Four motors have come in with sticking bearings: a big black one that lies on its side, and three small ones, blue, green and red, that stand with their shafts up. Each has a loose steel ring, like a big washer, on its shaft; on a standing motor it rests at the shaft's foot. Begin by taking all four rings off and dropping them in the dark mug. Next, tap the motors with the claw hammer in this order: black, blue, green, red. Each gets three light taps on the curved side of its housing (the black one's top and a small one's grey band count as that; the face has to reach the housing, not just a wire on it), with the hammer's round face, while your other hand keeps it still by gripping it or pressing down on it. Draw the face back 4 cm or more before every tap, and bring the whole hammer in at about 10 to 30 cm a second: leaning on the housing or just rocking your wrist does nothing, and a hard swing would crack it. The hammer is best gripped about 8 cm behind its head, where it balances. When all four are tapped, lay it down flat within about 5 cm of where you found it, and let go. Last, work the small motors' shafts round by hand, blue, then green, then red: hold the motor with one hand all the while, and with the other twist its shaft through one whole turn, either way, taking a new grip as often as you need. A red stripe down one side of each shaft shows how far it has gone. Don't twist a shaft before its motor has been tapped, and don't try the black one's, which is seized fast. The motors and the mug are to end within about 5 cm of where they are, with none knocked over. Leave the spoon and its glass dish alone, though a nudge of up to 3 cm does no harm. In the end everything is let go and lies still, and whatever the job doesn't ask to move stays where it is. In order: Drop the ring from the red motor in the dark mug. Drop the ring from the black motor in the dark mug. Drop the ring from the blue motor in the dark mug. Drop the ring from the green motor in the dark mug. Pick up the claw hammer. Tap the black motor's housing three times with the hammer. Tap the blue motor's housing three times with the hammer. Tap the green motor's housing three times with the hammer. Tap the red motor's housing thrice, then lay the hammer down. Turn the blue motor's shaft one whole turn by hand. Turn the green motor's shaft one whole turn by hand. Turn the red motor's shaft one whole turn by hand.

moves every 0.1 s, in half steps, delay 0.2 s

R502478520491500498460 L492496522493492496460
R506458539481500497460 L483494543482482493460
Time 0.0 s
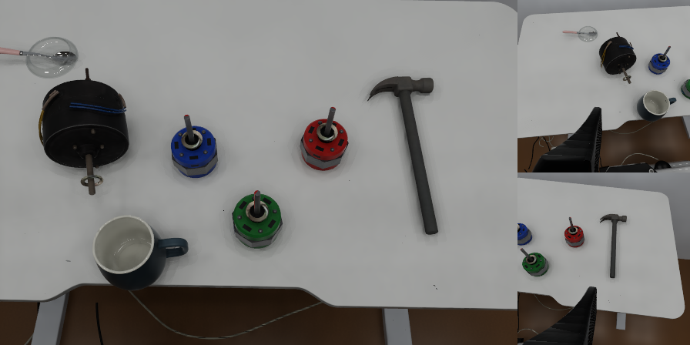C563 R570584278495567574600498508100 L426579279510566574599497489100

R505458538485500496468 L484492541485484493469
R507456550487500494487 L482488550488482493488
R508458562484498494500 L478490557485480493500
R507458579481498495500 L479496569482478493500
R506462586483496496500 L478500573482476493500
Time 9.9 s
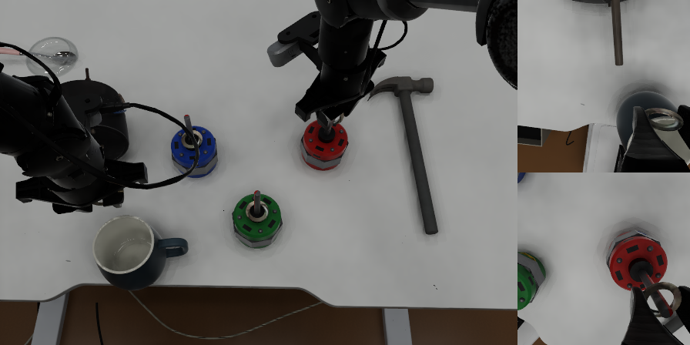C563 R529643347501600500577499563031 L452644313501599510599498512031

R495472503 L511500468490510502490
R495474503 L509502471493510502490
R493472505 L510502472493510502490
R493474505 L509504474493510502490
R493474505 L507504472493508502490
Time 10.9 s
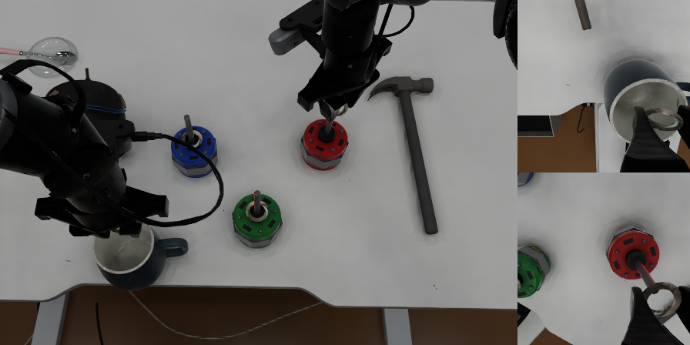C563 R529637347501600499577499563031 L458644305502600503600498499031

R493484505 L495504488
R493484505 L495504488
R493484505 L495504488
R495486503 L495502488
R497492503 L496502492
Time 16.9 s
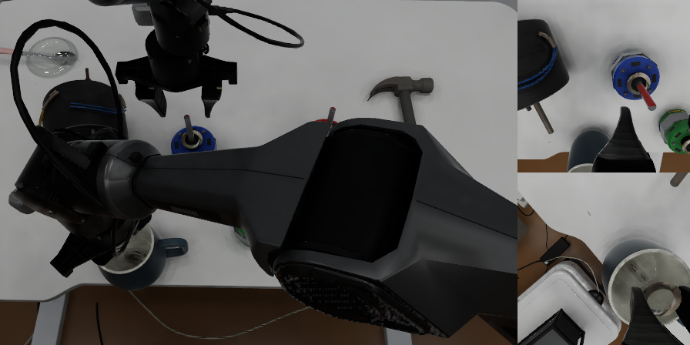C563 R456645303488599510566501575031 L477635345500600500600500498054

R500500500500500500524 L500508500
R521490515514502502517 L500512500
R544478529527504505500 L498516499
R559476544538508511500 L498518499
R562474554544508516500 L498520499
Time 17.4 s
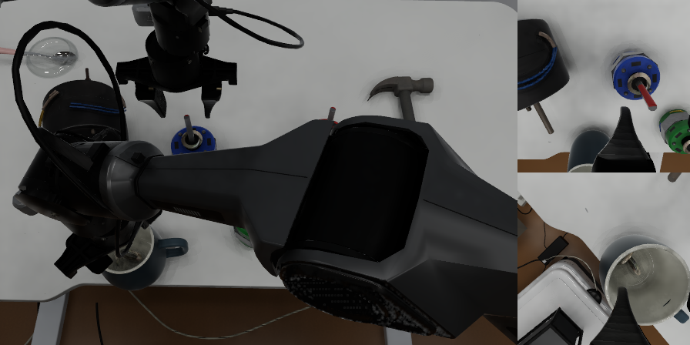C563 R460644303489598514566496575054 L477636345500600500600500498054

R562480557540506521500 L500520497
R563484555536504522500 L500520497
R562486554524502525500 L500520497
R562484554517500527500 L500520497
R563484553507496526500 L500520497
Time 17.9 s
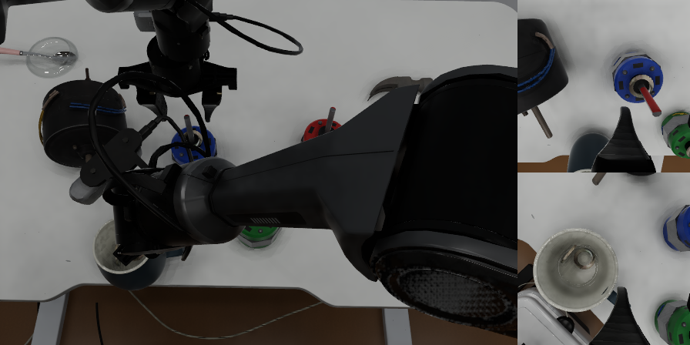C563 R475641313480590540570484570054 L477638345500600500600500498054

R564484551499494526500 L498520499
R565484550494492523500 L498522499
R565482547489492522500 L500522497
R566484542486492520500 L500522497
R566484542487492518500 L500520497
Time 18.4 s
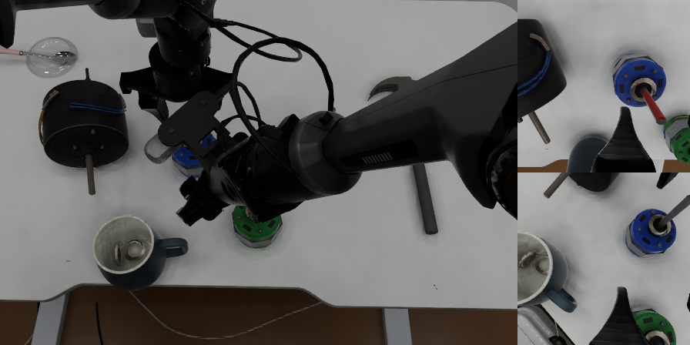C563 R488638324465585540570496571054 L477641345500600500600500498054

R568486541492496516500 L500520497
R570486541496498515500 L500520497
R570484538500504513500 L498520496
R572484539503510513500 L498520496
R573482538505514512500 L498520496
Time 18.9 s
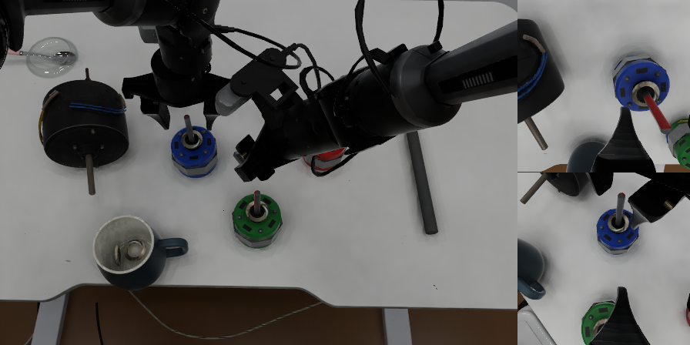C563 R503635334456583534569507572054 L477644345500600500600500497054

R574482536508518512500 L498520499
R575484534508522512500 L498520499
R577486533508524512500 L498520499
R579496530507528514500 L500520497
R581504528507530514500 L500520497
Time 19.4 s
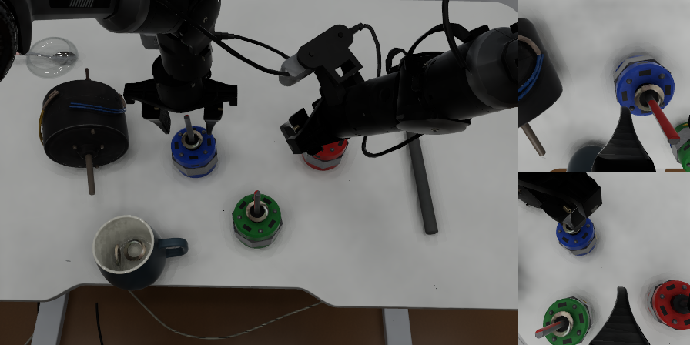C563 R519633341456578544577509563054 L477646345499600500600501497054

R580512526507530514500 L500520497
R580520526508532512500 L498520496
R580530523509532511500 L498520496
R579534521511534509500 L498520496
R577538523513534506500 L498520496
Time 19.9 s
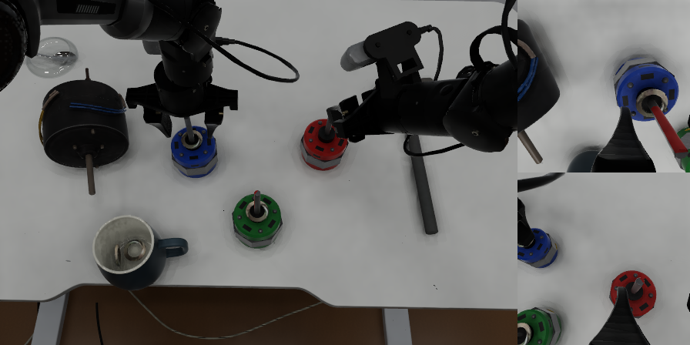C563 R535635346461573556588512546054 L477649345500600500600500497054

R579540524516534503500 L498520496
R579544524520534498500 L498520496
R579544524521534497500 L498520496
R554528516517524496500 L498516496
R551524514517522496500 L500516497
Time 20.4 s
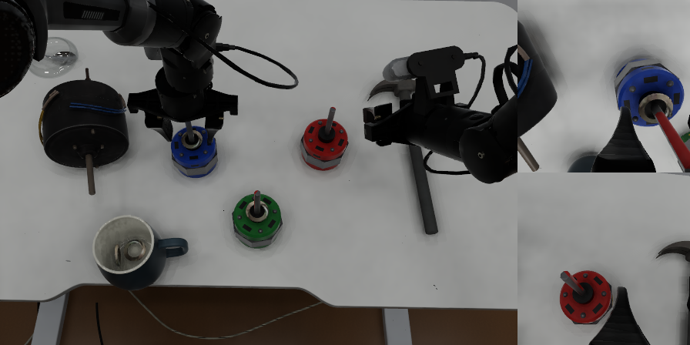C563 R550644351474566570596510526054 L477652345500600500600500497054

R548524514515522494500 L500514497
R549526513515522494500 L500514497
R539516509511516496500 L500512497
R534510513511514496500 L498510499
R530508514513512497500 L498510499
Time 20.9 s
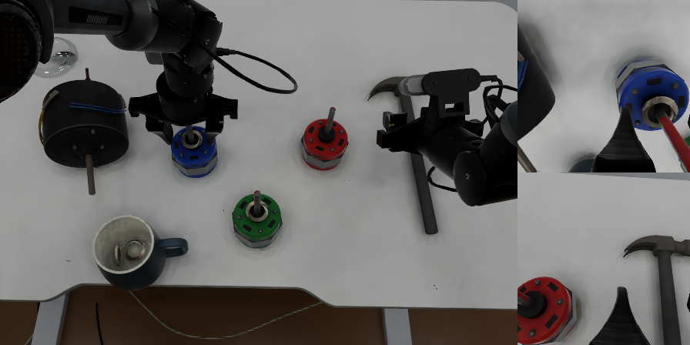C563 R558650352487561578599505513054 L476653345499600500600501497054

R530508514513512497500 L500510497
R527506512511512496500 L500510497
R524504512511512496500 L500510497
R524504512510510498500 L500508497
R519504511510508498500 L500508497
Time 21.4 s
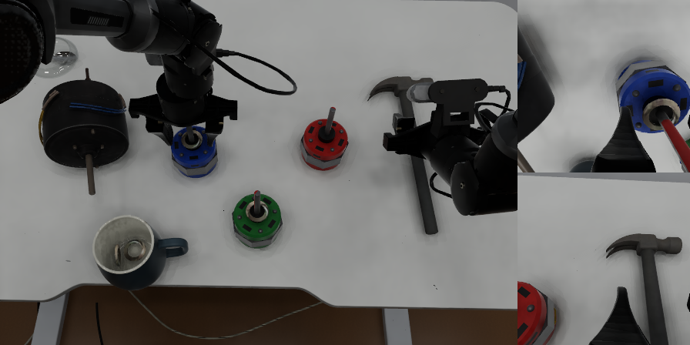C563 R563653353494558581600502506054 L476654345499600500600501497054

R517504511510508498500 L500508497
R515500510507506498500 L500508497
R511498509507504498500 L500508497
R506496508506502499500 L500506497
R505496507
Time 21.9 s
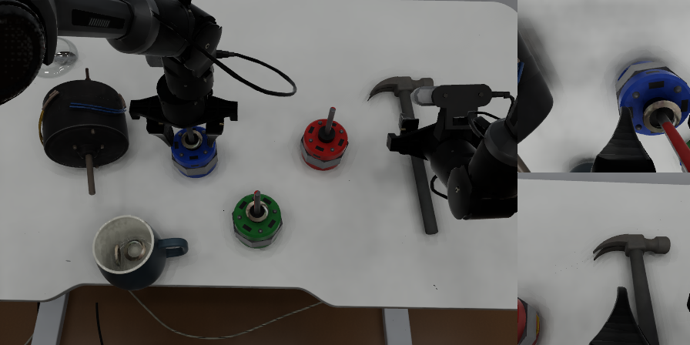C563 R565654354497556583600501503054 L476655345500600500600500498054

R506496505
R506496505
R506496505
R505496504
hold
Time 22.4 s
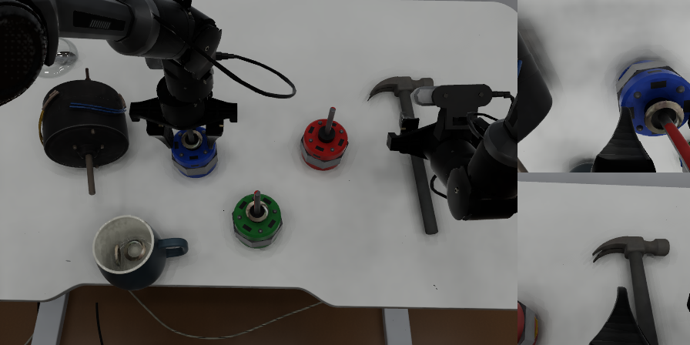C563 R565654355498555584600501503054 L476655344500600500600500498054

hold
hold
hold
L500498500498500499469
L500498500498500499469
L500500500500500500481
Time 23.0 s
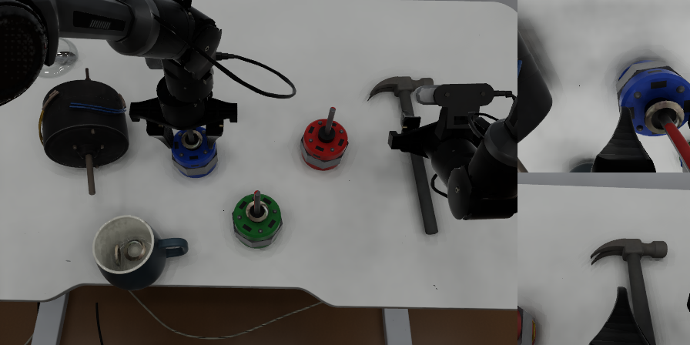C563 R565653355498554584600500502054 L476655344500600500600500498041

L500500500500500500492
L500498500500500500492
L500500500498500499492
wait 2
L500460500
L500422500
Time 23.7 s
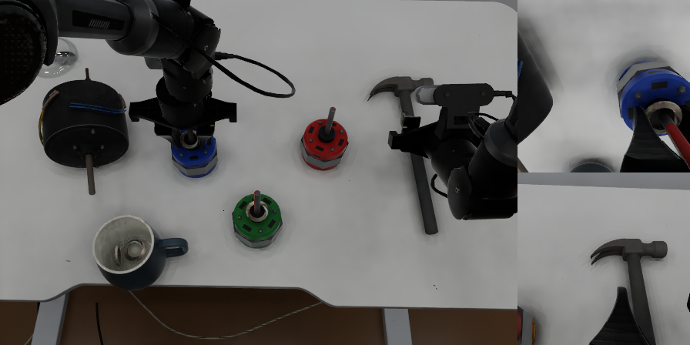C563 R565653355498554584600500502054 L476655345500600500600500498031

L500384500
L500364500
L491398477503504500490
L481438451502506501490
L474482429500508503490
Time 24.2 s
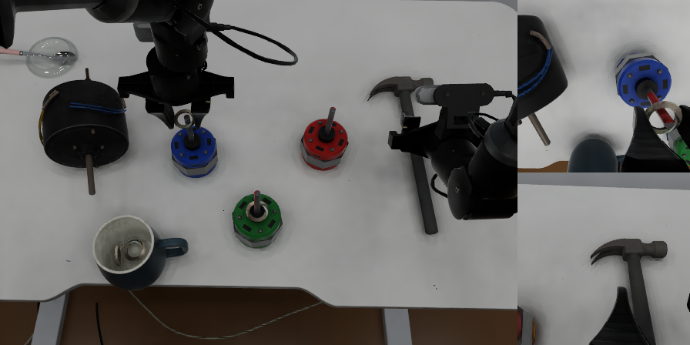C563 R565653355498554584600500502054 L475637344500600500600500499031

L472506424500510503490
L474514431504512501490
L476516435506510499490
L477516437506510499490
L477518437504510498490
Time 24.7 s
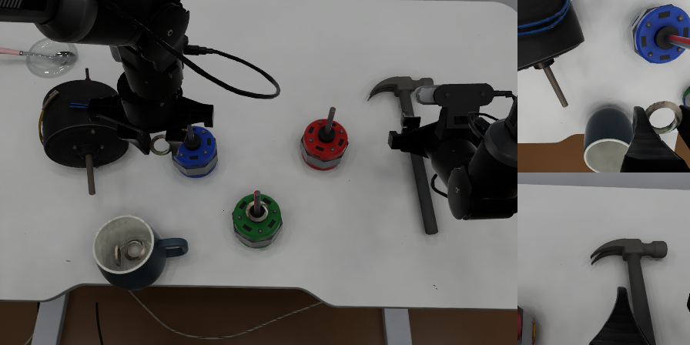C563 R565653355498554584600500502054 L468638328498600498600502493031

L476518435504510498490
L476518435505510497490
L478516440505510497490
L483514449504508495490
L488510458504506495490
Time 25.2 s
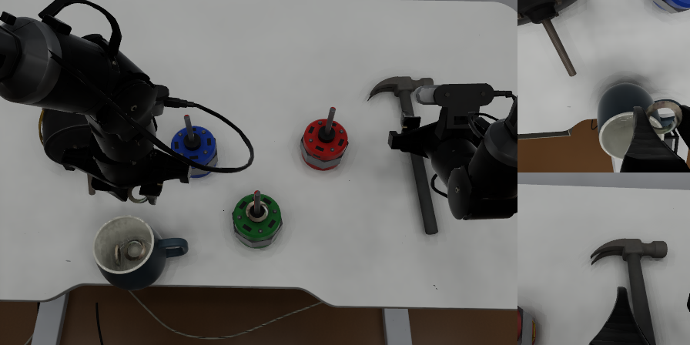C563 R565653355498554584600501502054 L461642313497600498599502487031

L496504476504506495490
L497502482504506498490
L497500482504504498490
L495502481503504497490
L497502482
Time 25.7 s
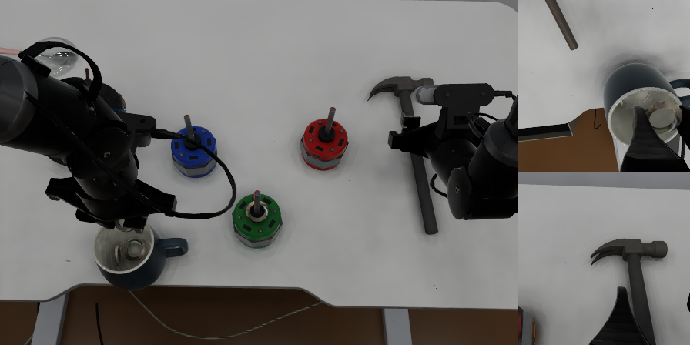C563 R565653355498554584600501502054 L459644307498600499599501484031

L497500485
L499500486503504497490
L499500486503504497490
L500500487
L502498491
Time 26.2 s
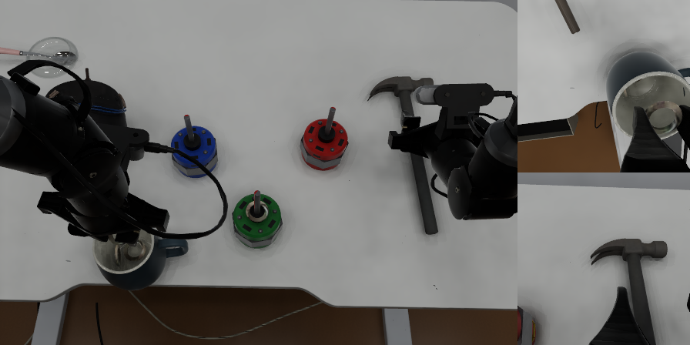C563 R565653355498554584600501502054 L457645303499600499598501483031

L503498497
L504496501
L504496501
L504496501
L504496501
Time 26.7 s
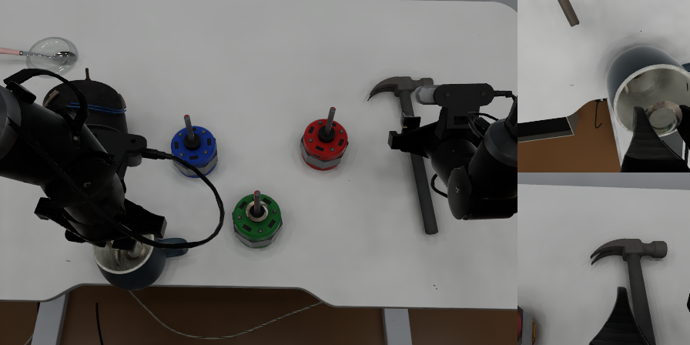C563 R565653355498554584600501502054 L457645302500600499598500482031

L503496500
hold
hold
hold
hold
L500500500500502500524
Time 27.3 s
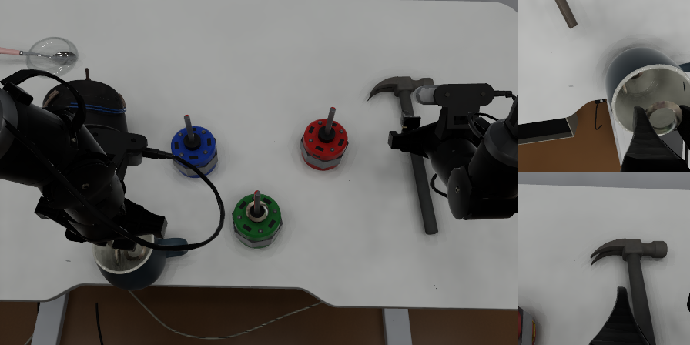C563 R565653355498554584600501502054 L457645302500600500598500482031

L500500500500502500524
L500500500500502500516
hold
hold
hold
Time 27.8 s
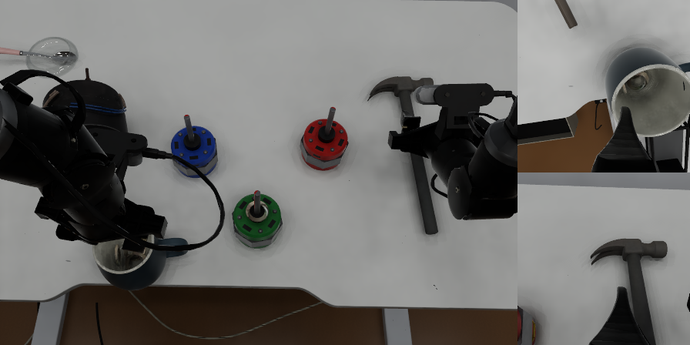C563 R565653355498554584600501502054 L457645302500600500598500482054

hold
L525494508
L549486513
L569478521
L573478519498496499500
L571478515497494500500
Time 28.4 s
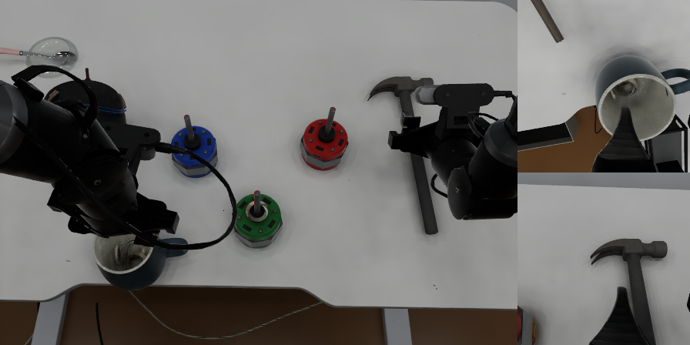C563 R565653355498554584600501502054 L464643305502600502598498478054

L569478514496494502500
L569476514496494502500
L569476514496494502500
L571476512494496501500
L571478512494496501500
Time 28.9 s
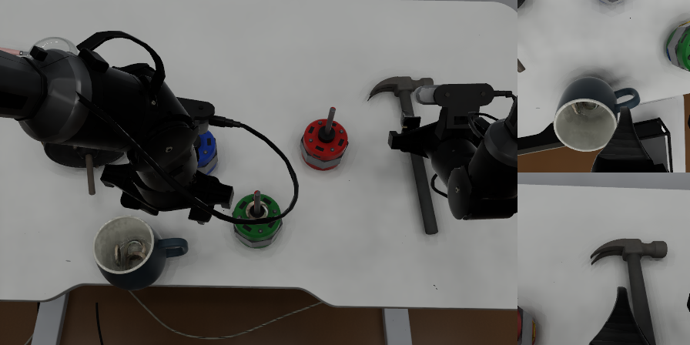C563 R565653355498554584600501502054 L480637310504600503598497478054

L545488506495496503500
L540492505495496503500
L537496505495494503500
L542494506496494502500
L529498503496496502500
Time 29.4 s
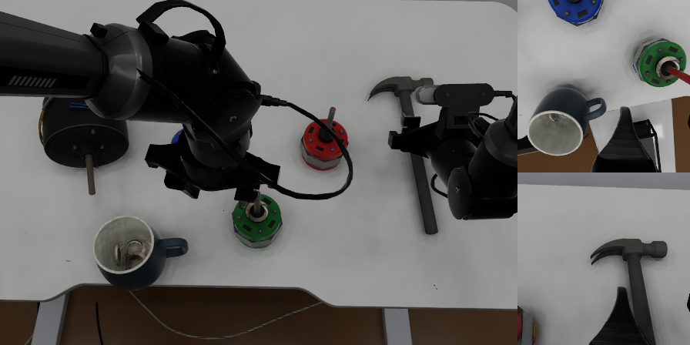C563 R565653355498554584600501502054 L491633313504600502598497478054

L524504502496496505500
L520510501496496505500
L520510501496496505500
L517510501496496505500
L516508503496496505500
